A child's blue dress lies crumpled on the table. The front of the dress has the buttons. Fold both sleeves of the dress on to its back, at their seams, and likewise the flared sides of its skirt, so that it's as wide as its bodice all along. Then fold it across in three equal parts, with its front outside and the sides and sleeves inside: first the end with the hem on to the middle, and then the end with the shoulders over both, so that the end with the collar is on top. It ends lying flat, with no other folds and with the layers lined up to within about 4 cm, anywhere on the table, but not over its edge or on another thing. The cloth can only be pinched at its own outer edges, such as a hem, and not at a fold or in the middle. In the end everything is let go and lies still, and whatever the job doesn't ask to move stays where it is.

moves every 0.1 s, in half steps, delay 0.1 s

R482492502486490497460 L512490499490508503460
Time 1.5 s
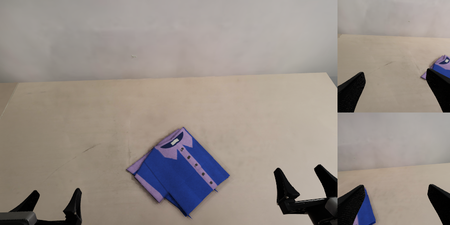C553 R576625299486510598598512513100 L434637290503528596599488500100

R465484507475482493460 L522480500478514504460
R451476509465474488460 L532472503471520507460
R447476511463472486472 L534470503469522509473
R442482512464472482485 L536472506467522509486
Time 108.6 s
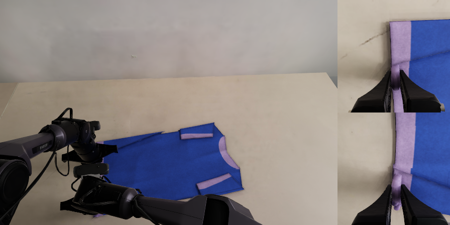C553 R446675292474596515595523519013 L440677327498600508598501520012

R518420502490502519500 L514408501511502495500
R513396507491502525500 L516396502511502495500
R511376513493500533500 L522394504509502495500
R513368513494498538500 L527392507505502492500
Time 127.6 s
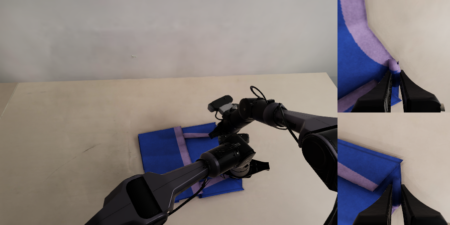C553 R549677356483595526587502550012 L559676316529595513596472492012

hold
L502498504
hold
L502500504
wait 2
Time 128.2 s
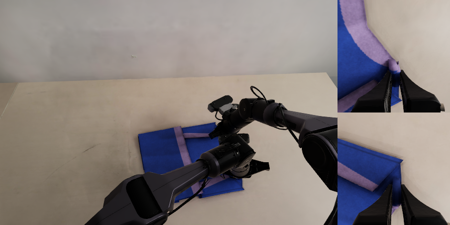C553 R549677356483595526586502550012 L559676316529595513596472491012

hold
R494470499498500502508 L496470504506498497508
R490438499496502502500 L492440503511494495500
R484410498494504503500 L490414503515492491500
R479386508497506506500 L492398503519490490500
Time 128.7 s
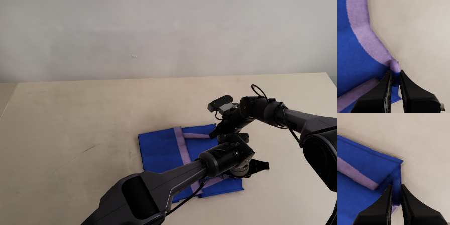C553 R549674354483596521586504550012 L558672316530594515595471491012

R475380512495512506500 L486396503521490488500
R473382509491516505500 L480398500523488488500
R470390503489522509500 L476406500521488488500
R468396501489524511500 L474410499521488488500
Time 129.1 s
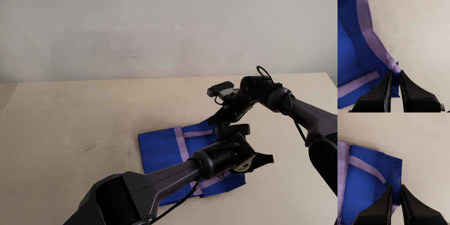C553 R545659355482597516589510544012 L555657315534590526594466493012

R460410498490530517500 L466426499517488490500
R454422497494536523500 L460438498515488491500
R446432497495540528500 L456446496513488493500
R444432496497540530500 L454448495511490493500
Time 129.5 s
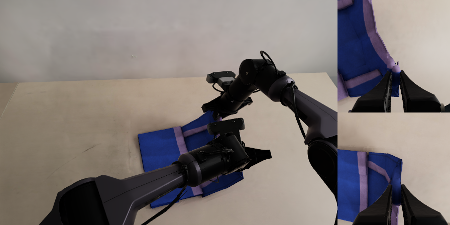C553 R539648353476596512594520528012 L549646314536586535593463496012

R434436495500532522500 L444456492509488493500
R422442494505526515500 L435464491509488493500
R412452493508518505500 L425474490507486495500
R410458491510512501500 L420480492505486494500
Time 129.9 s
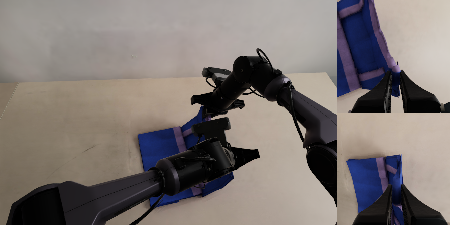C553 R528643351470594513595529510012 L539640312536584540592460501012

R438464500510508499500 L442484496504488496500
R442480500511506495500 L440492498504488498500
R434494499513504491500 L432500497504488498500
R449496503511504491500 L444502500504490498500
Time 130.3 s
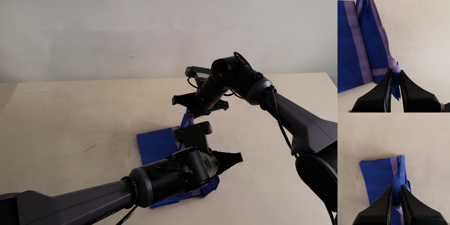C553 R516640349472594517596527508012 L528639309534584543591460506012

R438498500513504491500 L440504500504490498500
R430498501515504491500 L432508497504490500500
R447496505513504493500 L446506501502492500500
R445508503511504493500 L446518501502492504500
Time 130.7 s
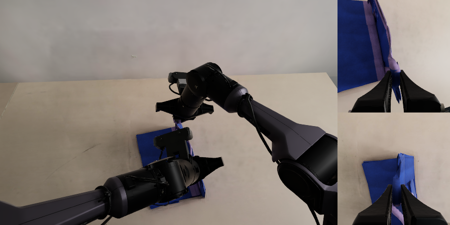C553 R506643346478595521598520509012 L517641307532583545591460510012

R444520500509504493500 L442530498501494506500
R457514504509504495500 L452526501501494506500
R456518502507504495500 L456528502502494504500
R455516504508502497500 L458528502502494504500
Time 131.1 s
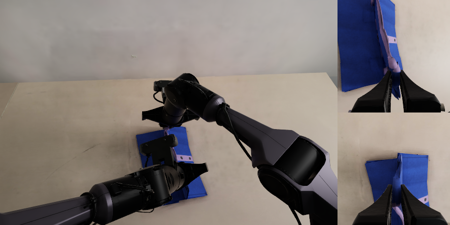C553 R498649345483596523598515509012 L509647305528585545592463513012

R457516506508502497500 L458530502500496504500
R471506507508504499500 L471518505
R473502507508502499500 L477514506500496500500
R475498510510502499500 L480512504500494498500
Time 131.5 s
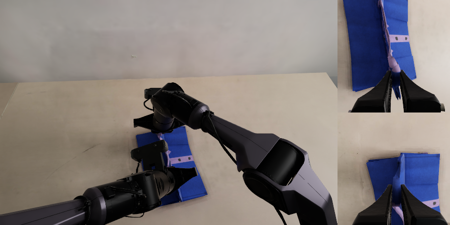C553 R493654343487596524599511510012 L503652304525586544593466516012

R475498510510502499500 L480514504500494500500
R479498510510502499500 L481512504500494500500
R479494508510502499500 L483508504
R479496510508502501500 L483508504500496498500
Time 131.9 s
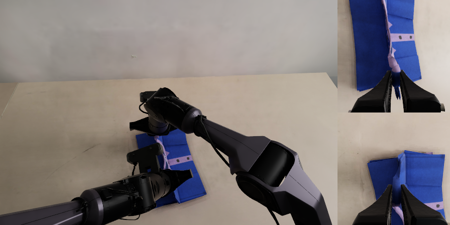C553 R490657343489596526599509510012 L500655303524587543592466518012

R479498510508502501500 L485508507500496498500
R481500508506502501500 L485508507500494498500
R485500507506502499500 L487504505
R489498507 L491500505
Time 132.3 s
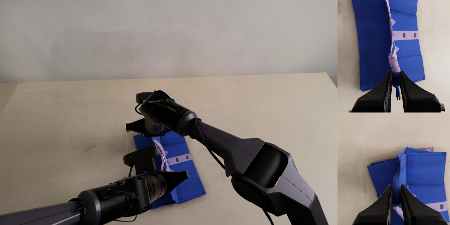C553 R488657343489595528599508511012 L498657303524587542592465520012

R493496505 L495498508
R497496506 L497496508
R497496506 L497496508
R497496506 L495496508
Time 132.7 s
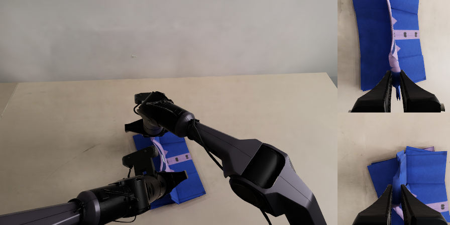C553 R487658343490595529599507511012 L498657303524587543591465521012

R497496506 L495496508
R497496506 L495496508
R497496506 L495496508
R498496504 L497496508
R498496502 L497498506
R496498502 L498498504
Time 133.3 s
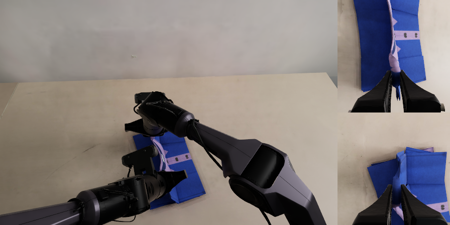C553 R487658344490595530599507510012 L497657303524587543591465521012

R498498502 L498496504
R498496502 L498498504
R498496502 L498498504
R498496502 L498498504
R498496502 L498498504
R498498502 L498498504
R498496502 L500498504
R498498502
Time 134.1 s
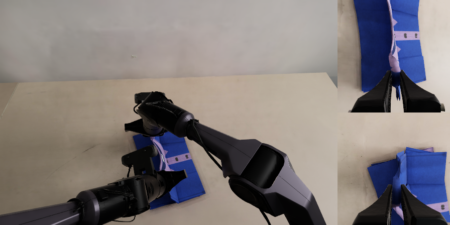C553 R487658344490595530599507510012 L497657303523587543591465521012

R498498502
R498498502
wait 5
R492502499500496500527 L494502499500500500526
R486506497500492500527 L488506499500500500526
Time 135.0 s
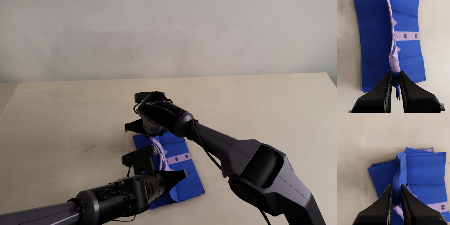C553 R487658344490595530599507510018 L497657304523587543591465521018

R480512494500488500515 L478512496498500500514
R475514493500486500500 L473518493
R466500495502486504500 L467508491
R458486496505486509500 L465496490
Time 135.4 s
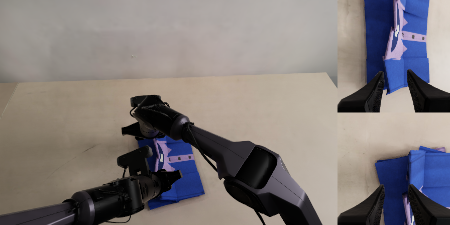C553 R484661343490595529599506514038 L493658303523587543591465522037

R460442496511490515500 L467452491
R464402496516492520500 L469418489500504502500
R500406484515490516500 L471428491499510508500
R533416473513488511500 L471454493499514512500
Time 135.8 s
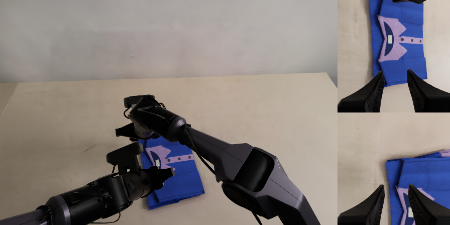C553 R480656341485594531598509519038 L489650303525586544591464520037

R556442465509486507500 L472476495499520514500
R566458466508484503500 L476480498501522514500
R571462469508484501500 L478478498501522514500
R571460469508484501500 L478478498501520512500
